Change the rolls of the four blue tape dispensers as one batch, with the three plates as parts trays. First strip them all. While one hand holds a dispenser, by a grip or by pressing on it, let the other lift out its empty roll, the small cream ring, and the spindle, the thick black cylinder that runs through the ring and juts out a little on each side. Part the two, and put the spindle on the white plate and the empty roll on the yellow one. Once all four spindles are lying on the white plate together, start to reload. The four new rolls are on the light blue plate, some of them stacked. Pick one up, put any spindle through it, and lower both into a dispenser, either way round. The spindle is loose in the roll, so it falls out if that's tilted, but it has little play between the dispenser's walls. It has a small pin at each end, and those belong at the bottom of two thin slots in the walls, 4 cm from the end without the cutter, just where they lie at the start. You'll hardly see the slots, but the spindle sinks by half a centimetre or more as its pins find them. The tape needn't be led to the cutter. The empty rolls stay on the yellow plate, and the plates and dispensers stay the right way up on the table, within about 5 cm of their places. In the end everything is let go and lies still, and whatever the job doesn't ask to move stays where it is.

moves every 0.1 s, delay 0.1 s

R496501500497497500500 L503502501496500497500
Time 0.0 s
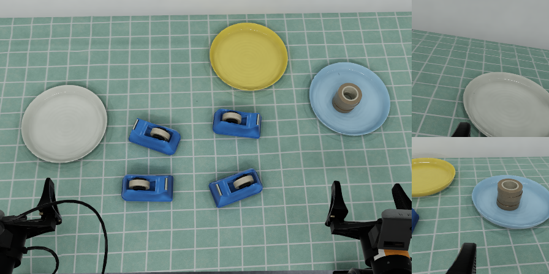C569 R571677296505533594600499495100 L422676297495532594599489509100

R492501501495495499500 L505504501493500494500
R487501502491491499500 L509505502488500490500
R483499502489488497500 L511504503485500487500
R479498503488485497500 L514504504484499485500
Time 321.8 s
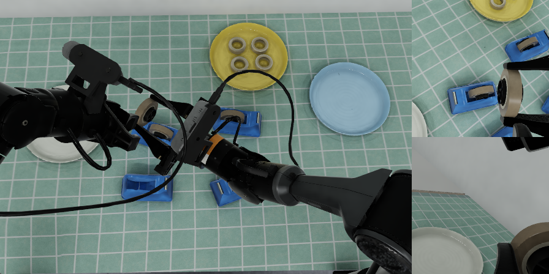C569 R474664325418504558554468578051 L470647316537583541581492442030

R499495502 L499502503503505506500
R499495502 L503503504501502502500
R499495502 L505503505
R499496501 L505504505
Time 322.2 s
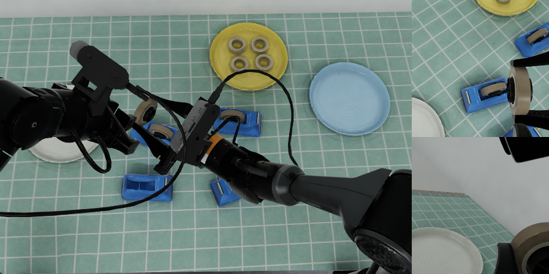C569 R474663325418503558554468578051 L469649317534585541579498439030

R499497501 L505504506502500499500
L505502504
L504502503
L503501501
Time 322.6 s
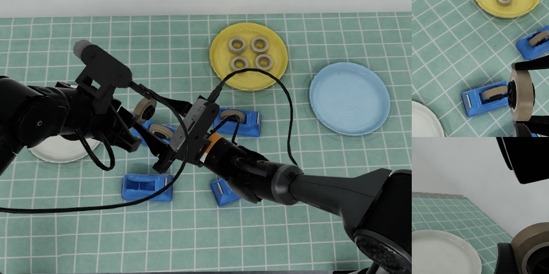C569 R474663325419503558554469578051 L470650318534584542579498439030

L503501501
L502501501
L502501501
L502501500
hold
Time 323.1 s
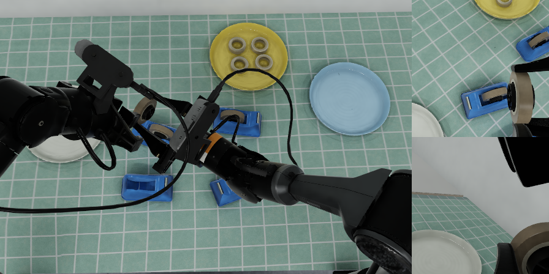C569 R474663325419503558554468578051 L470650318535584542579498439030

hold
hold
hold
L502507506499499500500
L504512510499498499500
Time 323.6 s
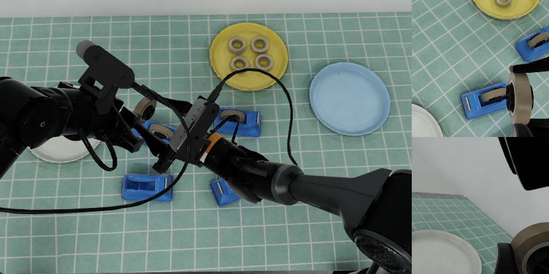C569 R474663325419503558554468578051 L471650319535584542579498439030

L504512510
L504511509
L504509508
L503508507
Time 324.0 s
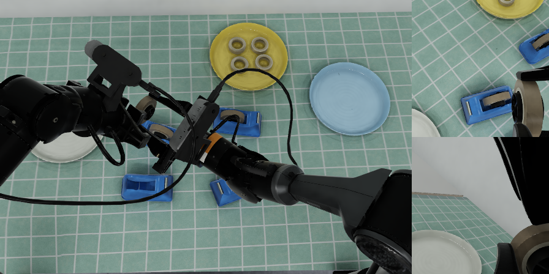C569 R474663325419503558554468578051 L472655322534584542580498440030

L503507506499499499500
L502504504
L502504504
L502505504
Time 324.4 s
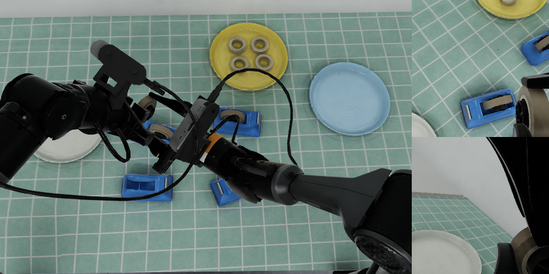C569 R474663325419503558554468578051 L473657323534584542580498440030

L503506504
L503505503
L501502502
hold
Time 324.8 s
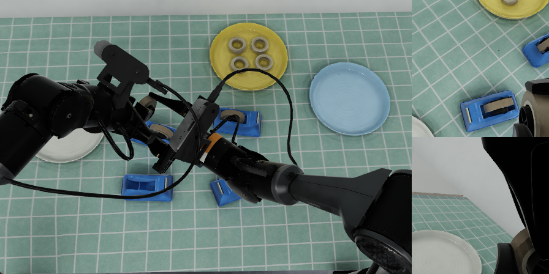C569 R474663325419503558554468578051 L474659324534584542580498440030

L500499501500499499486
L500499500500499499486
L500500500500499499493
hold
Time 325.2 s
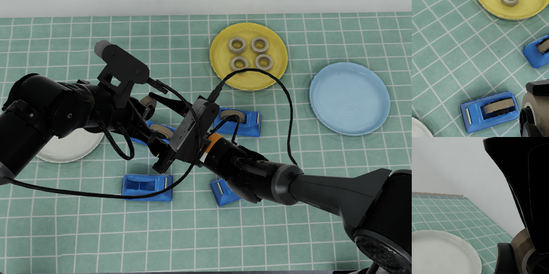C569 R474663325419503558554468578051 L474659324534584542580497440016

hold
hold
L500499500500500499490
L500499500500500500490
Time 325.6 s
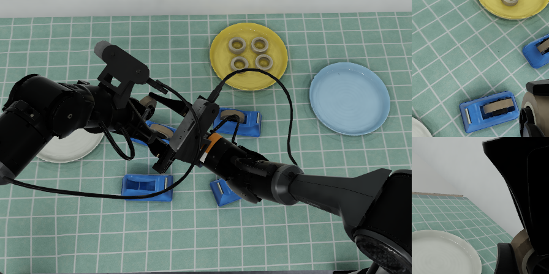C569 R474663325419503558554468578051 L474659324534584542581497441012

L500499500500500500494
L500499500500500500495
L499499500500500500495
hold
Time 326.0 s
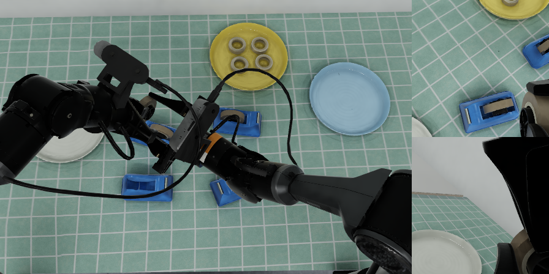C569 R474663325419503558554468578051 L474659324534584542581497441012

hold
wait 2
R501500500500500500522
R500500500500500500522
R507500495500500500512
